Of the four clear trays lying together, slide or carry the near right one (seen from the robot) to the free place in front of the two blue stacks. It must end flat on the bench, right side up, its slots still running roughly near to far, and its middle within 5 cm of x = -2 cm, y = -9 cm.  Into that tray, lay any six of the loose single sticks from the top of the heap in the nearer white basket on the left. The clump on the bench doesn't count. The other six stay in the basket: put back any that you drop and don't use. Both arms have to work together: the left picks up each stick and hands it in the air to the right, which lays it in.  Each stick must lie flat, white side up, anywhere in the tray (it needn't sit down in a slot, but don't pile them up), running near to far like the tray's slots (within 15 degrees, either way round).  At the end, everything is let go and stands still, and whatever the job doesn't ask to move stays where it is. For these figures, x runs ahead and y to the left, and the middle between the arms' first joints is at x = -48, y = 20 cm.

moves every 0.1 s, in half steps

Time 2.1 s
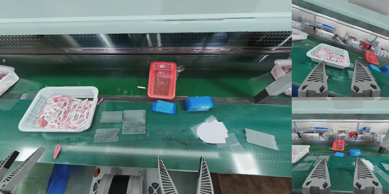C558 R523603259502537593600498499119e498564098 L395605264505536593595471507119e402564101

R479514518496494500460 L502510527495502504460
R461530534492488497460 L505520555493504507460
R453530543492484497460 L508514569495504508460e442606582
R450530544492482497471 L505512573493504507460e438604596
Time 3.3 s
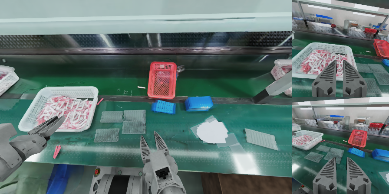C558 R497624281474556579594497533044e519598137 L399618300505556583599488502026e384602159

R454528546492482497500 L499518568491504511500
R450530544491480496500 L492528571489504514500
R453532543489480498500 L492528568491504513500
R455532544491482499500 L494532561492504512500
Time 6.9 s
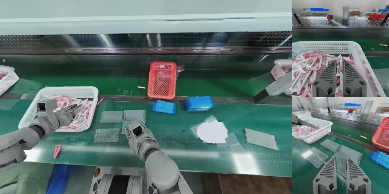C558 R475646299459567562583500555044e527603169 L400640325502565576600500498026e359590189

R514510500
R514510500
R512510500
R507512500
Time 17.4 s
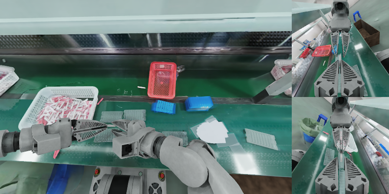C558 R460620289427556540503445583026e557588178 L452619289577554534498556417006e334555194

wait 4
R497500501
R496500500
R496500500
hold
R500500500500500500475
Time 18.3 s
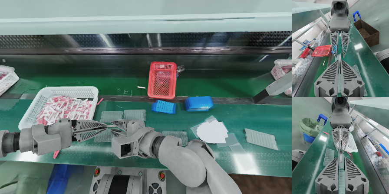C558 R459620289427556540503445583017e557589178 L452619288577555534497556417006e334555194

R500500500500500500475
R500500500500500500492
R500500500500500500495
R500500500500500500495
R500500500500500500495
L499500502500500500522
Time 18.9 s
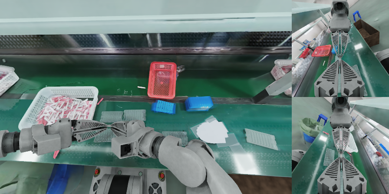C558 R459620289427556539503445583006e557588178 L452619288577555534497556417008e333555193

L499500502500500500522
R524502499499504502495 L474498507498494496517
R550502499498510503495 L449494512496486495500
R576508492492526509495 L430500519491470492500
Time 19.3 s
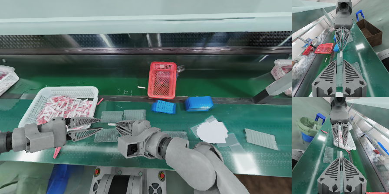C558 R466619290429555544509445583006e558588173 L445617292575553540506555416026e332553190

R588516485487538513495 L427506522486458489500e487496439
R589532477481544514495 L431520522483454486500e495520437
R586534474480544516495 L440524523480454483500
R581534474480544516495 L442516531482454484500
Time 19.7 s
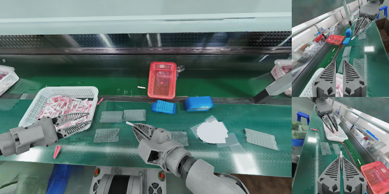C558 R485622289440553560539455580006e558587156 L431618299564551557537544419026e331554180

R577532476482546517495 L443510537484452485500
R575528479482546517495 L446508539484452485500
R577526481482546517495 L448504540485454486500
R579522484485546516495 L447498545488454485500
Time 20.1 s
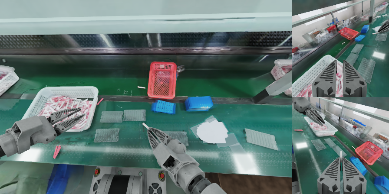C558 R501626286455555571568469567006e550589143 L419620307547553570567531432026e334562176

R579522484485546516495 L448496547486452484500e538574501
R581522486485546516495 L448502547486452484500e550584511
R581520486485546516495 L450502548489452484500
R582520487485546516495 L452514545488452482500
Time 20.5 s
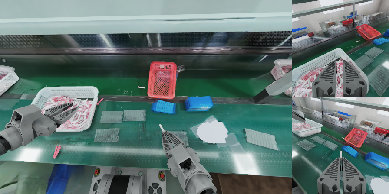C558 R517631284474559576588483543006e539593137 L406622316526556578589518458026e344578178

R584520488485546516495 L456524543488454482500
R585526490486546517495 L461540539486454484500
R584532492486548517495 L464550534486452484500
R568544494489542514495 L474556529488456482500e586552532
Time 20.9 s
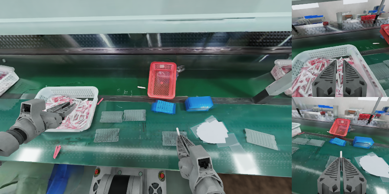C558 R534637281492565576599496514006e526598140 L396632322505562578599506489026e360592184

R554550497490534512495 L479560525488460482500e574536529
R535548497495518508495 L483550520493476488500
R522540500499506502495 L495536518499492494500
R514522500 L495518511
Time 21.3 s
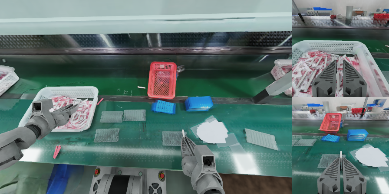C558 R540645281498567574600500503006e520600143 L393641325498566575600500503026e367596187

R507510497 L495506504
hold
hold
hold
hold
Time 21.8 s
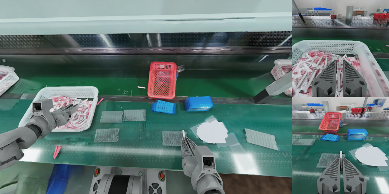C558 R541646281498567574600500502006e520600142 L393641326498566575600500503026e367595187

hold
hold
R501504498 L499510502501502498500
R500506496 L498520503500506500500
R499508494499502502495 L496524500
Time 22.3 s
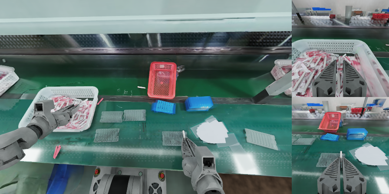C558 R541647281499567574600500502006e520600142 L393644326500566575600500501026e365595186

R499510494 L496518500
R499510497 L499512497e482490495
R498508499 L500508496e482490495
R498502499500500500514 L496506495500502500474
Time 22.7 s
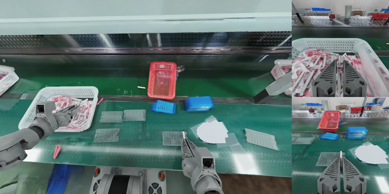C558 R541648280499567574600500501007e519600141 L393645326500565576600500500017e362593186

R498500499500500500509 L498506496500502500474
R497500501500500500506 L499506497498500499492
L499504497498500499495
L499504497498500499495
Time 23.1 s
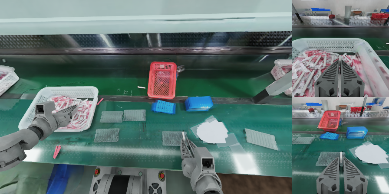C558 R541649280499568574600500501015e519600141 L393646326501565576600500499006e361592185

L499504497498500499495
L499504497
L502504497
L502504497
L499504497
L499504497
L502504497
L499504497
L499504497
R497478501503496499500 L503480495501504503495
R494454501504494498500 L506456494502510504495
R477438502507478493513 L513426494507526507495
R457428503509464489513 L518412490511540512495
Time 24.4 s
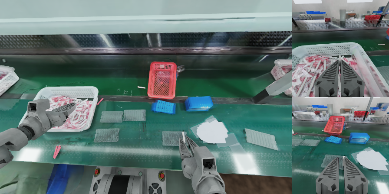C558 R537639281493565576599497512022e524598140 L395635325509562578599503487006e355588185

R444440506511458486508 L525420480514544516495
R431452510514456485500 L536430473514546516495
R425468509514456485500 L549448465514546516495e426412478
R424482508513456484500 L554462461515544517495
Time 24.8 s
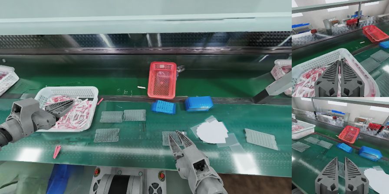C558 R523629283475558577590485540026e538593137 L404622320528556578589515457006e340572181

R424488508511456486500 L560482455514546516495
R426486507511456486500 L565494454513546513495
R426484507513456484500 L565500454515546514495
R427482510514456485500 L565504454514546516495
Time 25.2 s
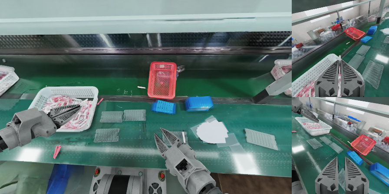C558 R507627284457555572572472564026e549589140 L418620311548552571568530432006e333560180

R428482513514456485500 L565502454512544515495
R429482514514456485500 L563496457513544513495
R428478515514456485500 L565496459516544513495
R430476517517458485500 L565492461516544513495
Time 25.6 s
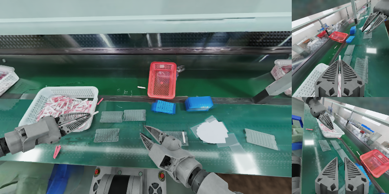C558 R490624286442554561546460579026e557587151 L432622300564552557539542418006e331554183

R427476517517458485500 L570488462516546513495
R425478516516456486500 L569484466517546514495e509514530
R425478521517458485500 L564480470517540511495e512522529
R422476521517460485500 L566480471513534506495
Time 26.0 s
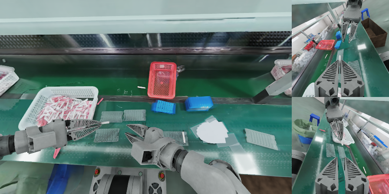C558 R473623286430555545516450585026e560586166 L446622291574554540508552415006e332555189

R429476521514470490500 L552484479510526507495
R440476523512480493500 L541482488509520504495
R453482515507490497500 L523484498506510502495
R464486512 L507488504
